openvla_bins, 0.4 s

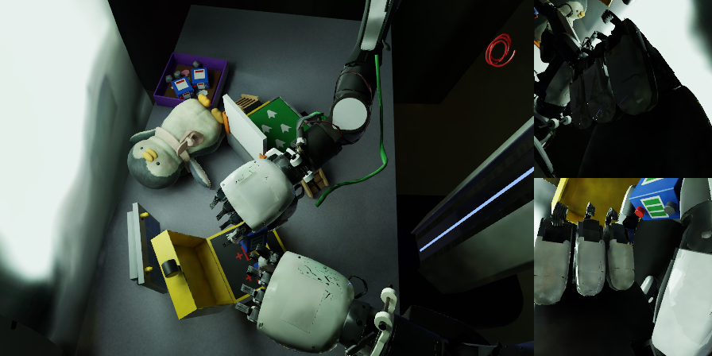R -24 90 592, 6 87 49, 84 -31 44, 39, tips 41 104 69, 45 40 75, 24 75 5, 38 73 -10, 51 70 -25. L 24 137 480, -6 -35 93, -92 -33 -19, 35, tips 34 -99 76, 37 -39 78, 22 -73 12, 37 -72 -1, 51 -71 -14. Camera 678, 0 -46 -89

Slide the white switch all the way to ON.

128 128 129 128 128 128 0 128 128 128 128 128 128 128 128 128 128 128 128 128 128 128 128 128 128 128 128 128 108 128 128 128 128 128 128 128 128 128 128 128 128 128 128 128
